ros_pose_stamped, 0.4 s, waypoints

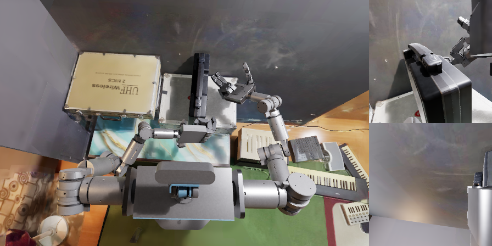R 655 -262 506, 57 40 72, 15 -91 39, 162, tips -101 3 163, -212 -170 119, -192 -196 119, -51 -80 43, -35 -101 42. L 376 -49 444, 94 8 -32, 20 -90 39, 120, tips -106 25 157, -170 155 139, -147 176 141, -47 84 41, -28 104 41. Camera -13 3 1482, 34 0 -94, 2 -100 1
right_pose: {position: {x: 0.6546, y: -0.2616, z: 0.5059}, orientation: {x: -0.309, y: -0.212, z: -0.927, w: 0.009}}
right_gripper: {position: 0.1620}
right_thumb: {thumb_x: -0.1006, thumb_y: 0.0026, thumb_z: 0.1630}
right_index: {index_x: -0.2121, index_y: -0.1700, index_z: 0.1193}
right_middle: {middle_x: -0.1915, middle_y: -0.1963, middle_z: 0.1193}
right_ring: {ring_x: -0.0508, ring_y: -0.0797, ring_z: 0.0435}
right_little: {little_x: -0.0346, little_y: -0.1012, little_z: 0.0416}
left_pose: {position: {x: 0.3757, y: -0.0485, z: 0.4440}, orientation: {x: 0.787, y: 0.201, z: 0.575, w: 0.099}}
left_gripper: {position: 0.1198}
left_thumb: {thumb_x: -0.1063, thumb_y: 0.0254, thumb_z: 0.1567}
left_index: {index_x: -0.1703, index_y: 0.1546, index_z: 0.1395}
left_middle: {middle_x: -0.1471, middle_y: 0.1762, middle_z: 0.1410}
left_ring: {ring_x: -0.0466, ring_y: 0.0836, ring_z: 0.0410}
left_little: {little_x: -0.0284, little_y: 0.1035, little_z: 0.0411}

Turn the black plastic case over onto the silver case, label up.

right_pose: {position: {x: 0.6573, y: -0.2600, z: 0.5041}, orientation: {x: -0.300, y: -0.216, z: -0.929, w: 0.011}}
right_gripper: {position: 0.1617}
right_middle: {middle_x: -0.1915, middle_y: -0.1963, middle_z: 0.1194}
right_ring: {ring_x: -0.0509, ring_y: -0.0797, ring_z: 0.0431}
right_little: {little_x: -0.0348, little_y: -0.1013, little_z: 0.0412}
left_pose: {position: {x: 0.3766, y: -0.0502, z: 0.4392}, orientation: {x: 0.790, y: 0.204, z: 0.570, w: 0.094}}
left_gripper: {position: 0.1182}
left_thumb: {thumb_x: -0.1062, thumb_y: 0.0246, thumb_z: 0.1570}
left_ring: {ring_x: -0.0469, ring_y: 0.0838, ring_z: 0.0403}
left_little: {little_x: -0.0287, little_y: 0.1037, little_z: 0.0402}
